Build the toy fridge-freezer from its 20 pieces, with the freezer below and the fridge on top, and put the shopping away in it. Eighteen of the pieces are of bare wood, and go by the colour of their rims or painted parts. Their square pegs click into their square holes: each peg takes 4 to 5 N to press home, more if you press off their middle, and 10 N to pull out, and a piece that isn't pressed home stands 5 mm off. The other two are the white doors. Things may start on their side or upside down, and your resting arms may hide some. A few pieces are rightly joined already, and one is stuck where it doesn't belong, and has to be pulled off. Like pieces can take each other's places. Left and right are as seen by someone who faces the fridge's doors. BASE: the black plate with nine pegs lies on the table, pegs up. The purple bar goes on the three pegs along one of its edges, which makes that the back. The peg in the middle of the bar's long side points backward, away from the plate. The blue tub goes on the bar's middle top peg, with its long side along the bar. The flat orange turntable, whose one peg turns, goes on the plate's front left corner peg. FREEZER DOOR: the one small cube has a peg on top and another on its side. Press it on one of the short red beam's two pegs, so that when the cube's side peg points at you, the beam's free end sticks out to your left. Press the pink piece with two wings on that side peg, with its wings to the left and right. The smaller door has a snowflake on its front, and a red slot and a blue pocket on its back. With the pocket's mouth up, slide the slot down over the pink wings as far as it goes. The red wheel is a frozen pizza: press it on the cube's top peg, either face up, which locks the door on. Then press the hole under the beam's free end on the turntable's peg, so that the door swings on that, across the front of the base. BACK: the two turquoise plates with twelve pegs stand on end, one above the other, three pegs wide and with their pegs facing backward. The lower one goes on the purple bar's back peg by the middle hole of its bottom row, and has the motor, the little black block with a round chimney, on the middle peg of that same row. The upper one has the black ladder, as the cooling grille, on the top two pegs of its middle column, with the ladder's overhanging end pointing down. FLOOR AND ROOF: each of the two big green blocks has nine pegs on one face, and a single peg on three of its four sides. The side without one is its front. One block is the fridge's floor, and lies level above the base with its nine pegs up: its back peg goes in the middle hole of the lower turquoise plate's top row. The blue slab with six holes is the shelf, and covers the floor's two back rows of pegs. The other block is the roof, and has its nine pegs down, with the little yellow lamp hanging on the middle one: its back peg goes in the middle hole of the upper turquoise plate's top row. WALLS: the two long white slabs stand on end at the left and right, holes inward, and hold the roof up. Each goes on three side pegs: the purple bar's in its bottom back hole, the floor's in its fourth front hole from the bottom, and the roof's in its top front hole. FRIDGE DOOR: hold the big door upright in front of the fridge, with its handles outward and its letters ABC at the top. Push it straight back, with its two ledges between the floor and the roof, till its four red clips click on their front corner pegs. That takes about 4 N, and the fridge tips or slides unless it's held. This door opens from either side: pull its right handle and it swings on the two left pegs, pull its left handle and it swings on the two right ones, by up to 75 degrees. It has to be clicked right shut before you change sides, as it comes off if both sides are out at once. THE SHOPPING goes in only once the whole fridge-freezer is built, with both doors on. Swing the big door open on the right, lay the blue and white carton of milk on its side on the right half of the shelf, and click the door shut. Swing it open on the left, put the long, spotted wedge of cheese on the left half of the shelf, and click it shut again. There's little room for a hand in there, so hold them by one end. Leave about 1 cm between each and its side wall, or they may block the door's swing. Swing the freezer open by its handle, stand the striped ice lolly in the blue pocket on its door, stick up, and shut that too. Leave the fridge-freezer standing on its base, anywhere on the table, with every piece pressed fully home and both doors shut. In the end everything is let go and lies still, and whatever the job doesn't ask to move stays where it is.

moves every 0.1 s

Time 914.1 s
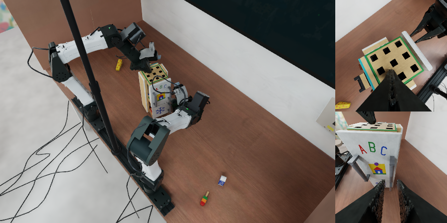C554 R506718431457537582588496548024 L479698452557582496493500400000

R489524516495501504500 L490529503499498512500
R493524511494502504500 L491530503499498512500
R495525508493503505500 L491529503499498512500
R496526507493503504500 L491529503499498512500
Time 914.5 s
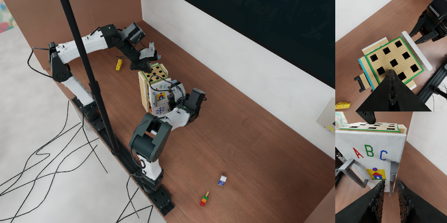C554 R503719435455536582587496549024 L479698452557582496493500400000

R495526507493503504500 L491529503499498512500
R496525505493503504500 L490529503499498512500
R498518505494504503500 L490529503499498512500
R500512505496503501500 L490529503499498512500
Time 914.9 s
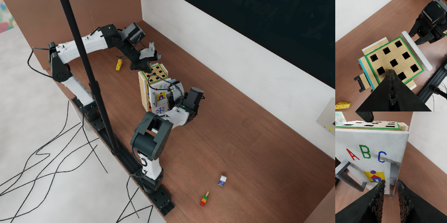C554 R502720437455536582587497549024 L479698452557582496493500400000

R500512504496503501500 L490529503499498512500
R501511503497503501500 L490529503499498512500
R502511503497503501500 L491529503499498512500
R502512502496503501500 L491529503499498512500
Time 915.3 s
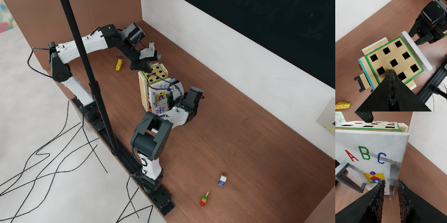C554 R502719438456536582587496549024 L479698452557582496493500400000

R501513502496503502500 L490529503499498512500
R501512502496503502500 L490529503499498512500
R501512501496502502500 L490529503499498512500
R501512501496502501500 L490529503499498512500
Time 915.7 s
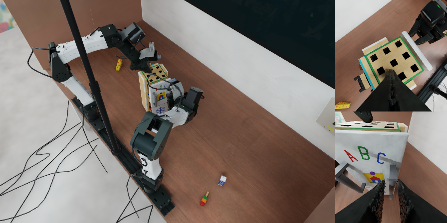C554 R502719438456536582587497549024 L479698452557582496493500400000

R501512501496502501500 L490529503499498512500
R501512501496502501500 L491529503499498512500
R501512502496502501500 L491529503499498512500
R501512502496502501500 L490530503499498512500
R501512502496502501500 L490530503499498512500
R501512502496502501500 L490529503499498512500
R501512502496502501500 L491529503499498512500
R501511501497502501500 L491529503499498512500
R501509500498502501500 L490529503499498512500
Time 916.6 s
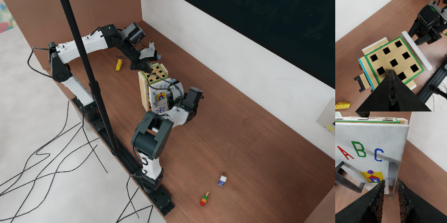C554 R502721438457538582588498548024 L479698452557582496493500400000

R500506500 L490529503499498512500
R499505499 L491529503499498512500
R499506499 L491529503499498512500
R499505499 L490529503499498512500
R499506498 L490529502499498512500
R499505498 L490529503499498512500
R499506498 L491529503499498512500
R499505498 L491529503499498512500
R499505499 L490529503499498512500
R499505499 L490529503499498512500
R499505499 L490529503499498512500
R499505499 L490529503499498512500
R499505498 L490529503499498512500
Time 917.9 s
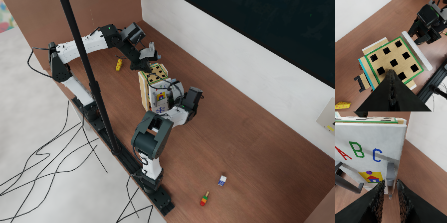C554 R503721439457538582588497547024 L479698452557582496493500400000

R499506498 L490530503499498512500
R499506498 L491529503498498512500
R499506498 L491529503499498512500
R498506498 L491529503499498512500
R498506498 L490529502499498512500
R499506498 L490529503499498512500
R499506497 L490529503499498512500
R499506497 L490529503499498512500
R499506497 L490529503499498512500
R499506497 L491529503499498512500
R498508496 L491529503499498512500
R497511495 L490529503499498512500
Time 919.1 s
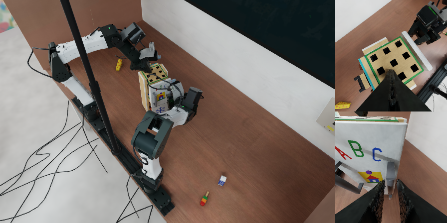C554 R503722439457537582588497547024 L479698452557582496493500400000

R498509496 L490529503499498512500
R499507497 L490529503499498512500
R499504498 L490530503499498512500
R499504498 L490530503498498512500
R499504498 L491529503499498512500
R500501499 L491529503499498512500
R500499500 L491529503499498512500
L490529503499498512500
L490529503499498512500
L490529503499498512500
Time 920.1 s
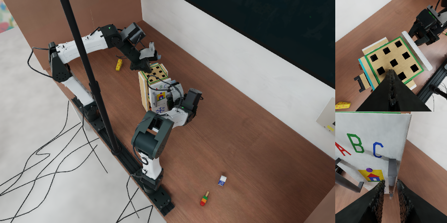C554 R502723438457538582588498547024 L479698452557582496493500400000

L491529503499498512500
R501498501 L491529503499498512500
R501497501 L490529503499498512500
R501497501 L490529502499498512500
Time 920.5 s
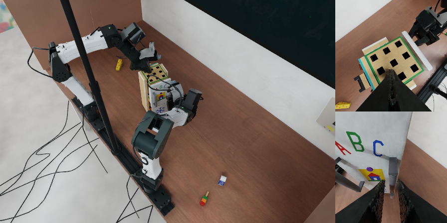C554 R502723438457538582588499547024 L479698452557582496493500400000

R501496501 L490529503499498512500
R501496502 L490529503499498512500
R501496502 L491529503499498512500
R502496502 L490529503499498512500
R502496502 L490529503499498512500
R501496502 L490529503499498512500
R501496502 L491530503498498512500
R502496502 L491530503498498512500
R502496502 L490529503499498512500
R501496502 L490528502499498512500
R502496502 L490529503499498512500
R502496502 L490529503499498512500
R502496502 L490529503499498512500
R501496502 L491529503499498512500
R501496502 L491529503499498512500
R502496502 L490529503499498512500
R502496502 L490529503499498512500
R501496502 L490530503499498512500
R502494503 L490530503498498512500
R503492504 L491529503499498512500
R503492504 L491529503499498512500
R503492504 L490529503499498512500
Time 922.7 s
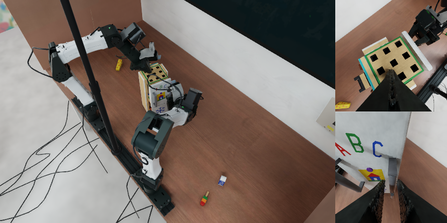C554 R502723438457539581588500547024 L479698452557582496493500400000

R503493504 L490529503499498512500
R502494503 L490529503499498512500
R502496502 L491529503499498512500
R501498501 L491529503499498512500
R501498501 L490529503499498512500
R501498501 L490529503499498512500
R501498501 L490529503499498512500
R501498501 L490529503499498512500
L490529503499498512500
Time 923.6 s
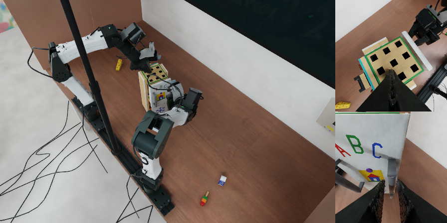C554 R502723438457538582588499547024 L479698452557582496493500400000

L490529503499498512500
L491529503499498512500
L491529503499498512500
R500500500500500500475 L490529503499498512500
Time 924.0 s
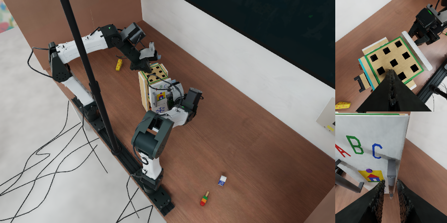C554 R502722438457538582588499547017 L479698452557582496493500400000

R500500500500500500475 L490529502499498512500
R500500500500500500490 L490529503499498512500
R500500500500500500490 L490529503499498512500
R500500500500500500490 L490529503499498512500
L491529503499498512500
L491529503499498512500
L490529503499498512500
L490529503499498512500
L490530503499498512500
R501497498 L490530503499498512500
R501495495501500499490 L491529503499498512500
R500495494 L491529503499498512500
R498495492 L491529503499498512500
R497496488 L490529503499498512500
R495496485 L490529503499498512500
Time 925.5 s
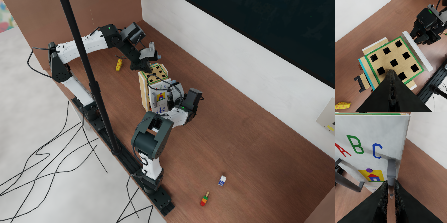C554 R502722437457538582588499547011 L479698452557582496493500400000

R494496482 L490529503499498512500
R493496480 L491529503499498512500
R491496480 L491529503499498512500
R490496481 L490529503499498512500
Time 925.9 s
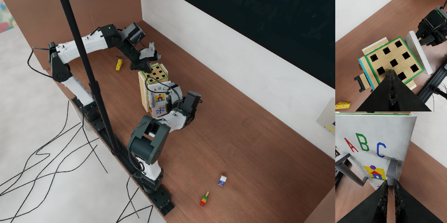C554 R501722433458539582589499546011 L479698452557582496493500400000

R488497482 L490529503499498512500
R486497483 L490529503499498512500
R485497483 L490529503499498512500
R485497484 L490530503499498512500
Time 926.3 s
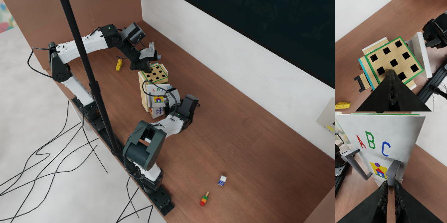C554 R498722429458539582589498546011 L479698452557582496493500400000

R486497485 L491529503499498512500
R486497486 L491529503499498512500
R485497487 L491529503499498512500
R485497487 L490529503499498512500
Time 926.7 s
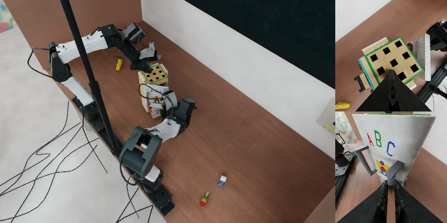C554 R495722425458538582589498546011 L479698452557582496493500400000

R484497488 L490529503499498512500
R484497489 L490529503499498512500
R483497490 L491529503499498512500
R483497491 L491529503499498512500
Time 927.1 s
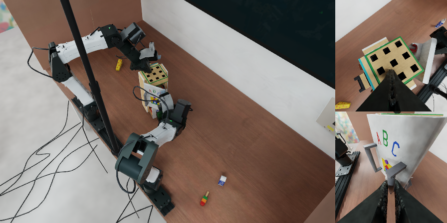C554 R490722422458539582589498546011 L479698452557582496493500400000

R483497492 L490529503499498512500
R484497494 L490529503499498512500
R488497496 L490530503499498512500
R490497497 L490530503498498512500
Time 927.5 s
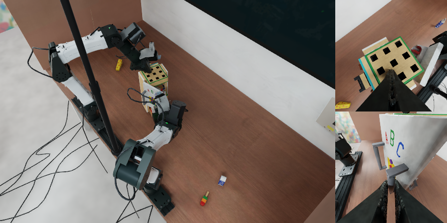C554 R486722421458539582588498547011 L479698452557582496493500400000

R490497497 L491529503498498512500
R489497497 L491529502499498512500
R491497498 L490529502499498512500
R493499499500500501490 L490529502499498512500
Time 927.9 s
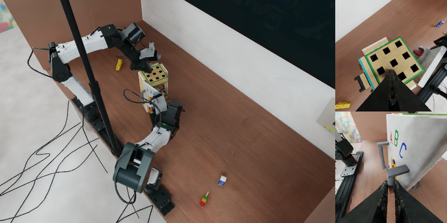C554 R483722420457539581588498547011 L479698452557582496493500400000

R493501499 L491529502499498512500
R495501499 L491529502498498512500
R497501499 L491529502498498512500
L491529502498498512500
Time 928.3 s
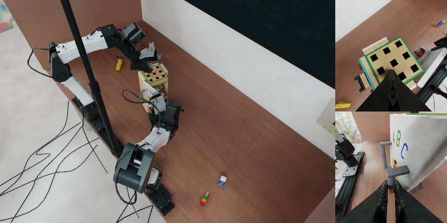C554 R482722420456538581588499548011 L479698452557582496493500400000

L490529501498498512500
L490529501498498512500
L490529501498498512500
L490529501498498512500
L490529501498498512500
R501497497500502500514 L490529502498498512500
R503494495500502500511 L491529502498498512500
R503494495500502500508 L491529502498498512500
R501495497 L490529502498498512500
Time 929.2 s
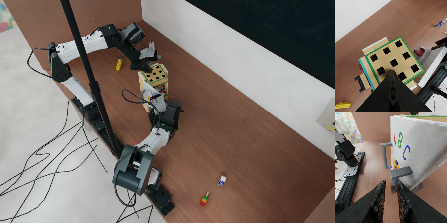C554 R482722419456538581588499548021 L479698452557582496493500400000

R501496498 L490529501498498512500
R502496498 L490529501498498512500
R502496498 L490529502498498512500
R502496499 L490529502498498512500
R502496499 L490529502498498512500
R502496499 L490529502498498512500
R502496499 L490529502498498512500
R502496499 L490529502498498512500
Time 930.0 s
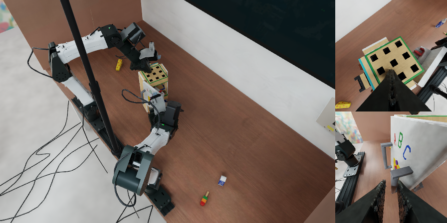C554 R482722419456539581588499548021 L479698452557582496493500400000

R502496499 L490529502498498512500
R501497500 L490529502498498512500
R501497500 L490529502498498512500
R501498500 L490529502498498512500
R501498500 L490529502498498512500
R501498500 L490529502498498512500
L490529502498498512500
L490529502498498512500
L490529502498498512500
L490529502499498512500
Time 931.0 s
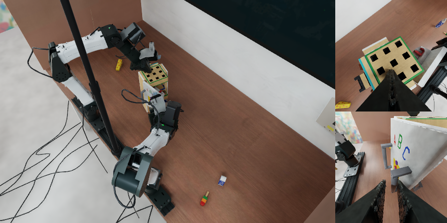C554 R482721419457538582588499547021 L479698452557582496493500400000

L490529502499498512500
L490529502498498512500
L490529502498498512500
R505495493 L490529502498498512500
R508492486 L490529502498498512500
R510487482 L490529502498498512500
R508483481503497497500 L490529502498498512500
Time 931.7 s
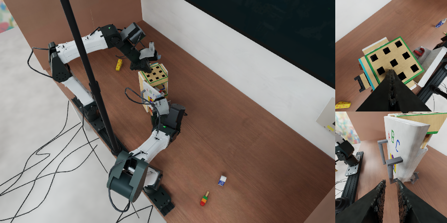C554 R486721413460542582591504542021 L479698452557582496493500400000

R513488478499498497500 L490529502498498512500
R518492476496500496500 L490529502498498512500
R525497477494501496507 L490529502498498512500
R527501478492502495507 L490529502498498512500
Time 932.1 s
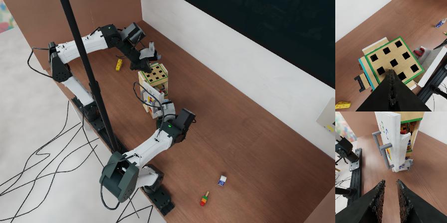C554 R493720405465550579593511535024 L479698452557582496493500400000

R522501486495500494500 L490529502498498512500
R523503485494500494505 L490529502498498512500
R527507480491502495500 L490529502498498512500
R526506482492503494500 L490529502498498512500
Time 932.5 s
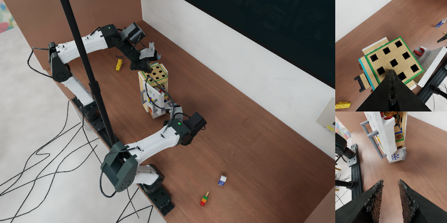C554 R502722396470561573595515526032 L479698452557582496493500400000

R528507481491503493500 L490529502498498512500
R530508478488503494500 L490529502498498512500
R528509480489503495500 L490529502499498512500
R530511479488503495508 L490529502499498512500
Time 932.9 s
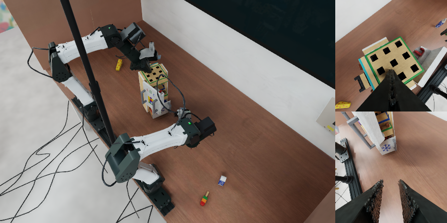C554 R512724389478571567597516516033 L479698452557582496493500400000

R530512476487504496508 L490529502498498512500
R528511478488503496505 L490529502498498512500
R528511477487504497500 L490529502498498512500
R529512474485505498500 L490529502498498512500
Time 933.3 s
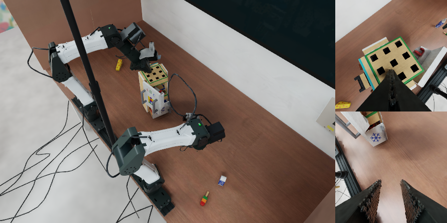C554 R521726381484580558599516505040 L479698452557582496493500400000

R527512477486504498500 L490530502498498512500
R527513475485504498500 L490529502498498512500
R529512473484505499500 L490529502498498512500
R526512475486505500500 L490529502499498512500
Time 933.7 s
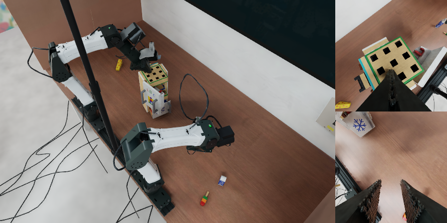C554 R531729374490588546599515494040 L479698452557582496493500400000

R527513473485506500500 L490529502498498512500
R528513471484506500500 L490529502498498512500
R525512474485506500500 L490529502498498512500
R526513473484507501500 L490529502498498512500
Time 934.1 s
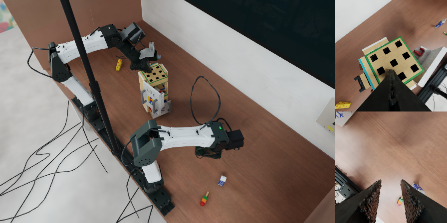C554 R540731365494594533598512485040 L479698452557582496493500400000

R528513471483508502500 L490529502498498512500
R525512473485508502500 L490529502498498512500
R525513472484508502500 L490530502498498512500
R527513470483509501500 L490530502498498512500
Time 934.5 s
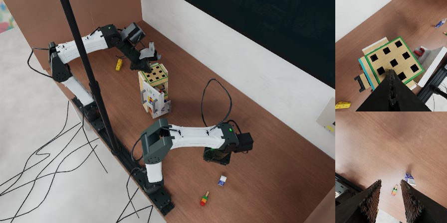C554 R548733358496598521597509475040 L479698452557582496493500400000

R525512473485508501500 L490529502499498512500
R523513474485508502500 L490528502499498512500
R521511477487507502500 L490529502498498512500
R519511479488506502500 L490529502498498512500
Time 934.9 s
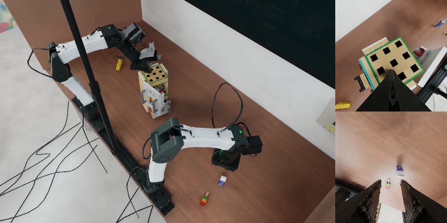C554 R556736351498600507594505466040 L479698452557582496493500400000

R515511481489505502500 L490529502498498512500
R512509485491504502500 L490529502498498512500
R508511488493503501500 L490530502498498512500
R505513491495502501500 L490529502498498512500
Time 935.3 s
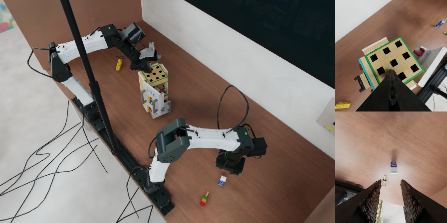C554 R561737346498600499592502461040 L479698452557582496493500400000

R504514493496502501500 L490529502498498512500
R503517495497501502500 L491529502499498512500
R501519495497501502500 L490529502498498512500
R500520495497501503500 L490529502498498512500
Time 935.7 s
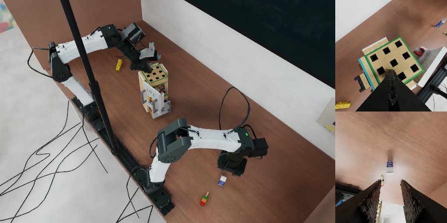C554 R563738345501600497591498459040 L479698452557582496493500400000

R496518495498501504500 L490529502498498512500
R493518496498500505500 L490529502498498512500
R493517497499500505500 L490529502498498512500
R493516498499500505500 L490529502498498512500
R493516499499500505500 L490530502498498512500
R493516499499499505500 L490529502498498512500
R493516499499499505500 L490529502498498512500
R493516499499499505500 L490529502499498512500
R493516499499499505500 L490529502499498512500
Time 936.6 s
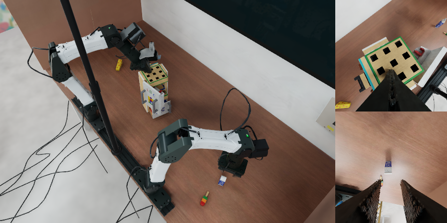C554 R564739344501600496591497458040 L479698452557582496493500400000

R493516499499499505500 L490529502498498512500
R494513499499499504500 L491529502498498512500
R496507499 L491529502498498512500
R498502500 L490529502499498512500
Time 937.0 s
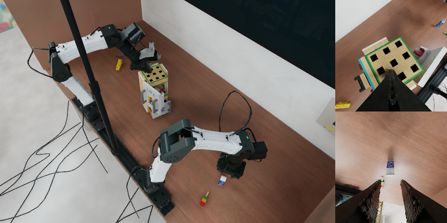C554 R562742344497600495591500458040 L479698452557582496493500400000

L490529502499498512500
L490529502498498512500
R497507498499497501500 L491529502498498512500
R495513496498494501500 L490529502498498512500
R495517496499495502500 L490529502498498512500
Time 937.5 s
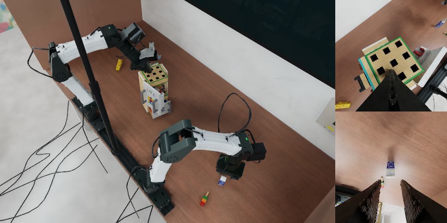C554 R562745343497600494592500460040 L479698452557582496493500400000

R496516496499496501500 L490529502498498512500
R498514497 L490530502498498512500
R497510498 L490529502498498512500
R498508498 L490529502499498512500
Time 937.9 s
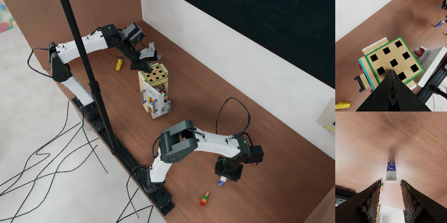C554 R561749343497600494592500462040 L479698452557582496493500400000

R499508498 L490529502499498512500
R499509498 L490529502498498512500
R498509498 L491529502498498512500
R498509499 L491529502498498512500
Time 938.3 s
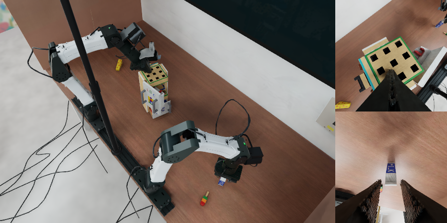C554 R561751342497600494592500462040 L479698452557582496493500400000

R498507499 L490529502498498512500
R498506499 L490529502499498512500
R499504499 L490529502499498512500
R499503499 L490530502498498512500
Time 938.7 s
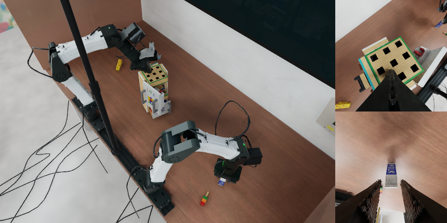C554 R561753342497600494592500462040 L479698452557582496493500400000

R499502499 L490529502498498512500
R499502499 L491529502499498512500
R499502499 L491529502499498512500
R499502499 L490529502498498512500
L490529502498498512500
L490529502499498512500
L490529502498498512500
L491529502498498512500
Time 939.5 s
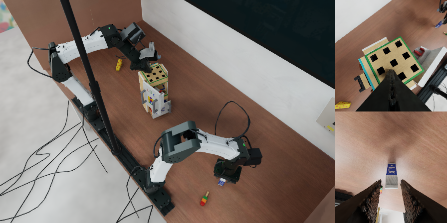C554 R561753342497600494593501462040 L479698452557582496493500400000

R500500500500500501460 L491529502498498512500
R500500500500500501460 L490530502498498512500
R500499500500500500479 L490529502499498512500
R501499500500500500479 L490529502499498512500
R500499500500500501479 L491529502498498512500
L491529502498498512500
L490529502499498512500
L490529502499498512500
L490529502498498512500
L491529502498498512500
R505486501501500498490 L490529502498498512500
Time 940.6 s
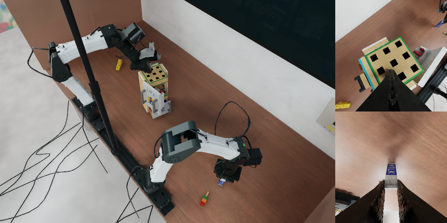C554 R561753342497600494593501463021 L479698452557582496493500400000

R509472502501500496490 L490530502499498512500
R513464512504500493490 L490530502499498512500
R518460523508499489490 L490529502498498512500
R517466536513498488490 L491529502498498512500
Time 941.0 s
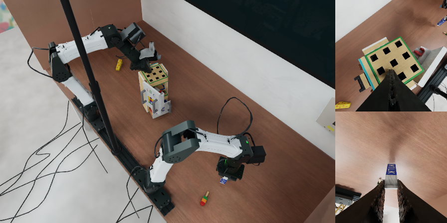C554 R563748343497600495593501463021 L479698452557582496493500400000

R516470547518498486490 L491529502499498512500
R514475549519499487490 L490529502499498512500
R512477551521499488490 L490529502499498512500
R508478553522499490490 L491529502499498512500
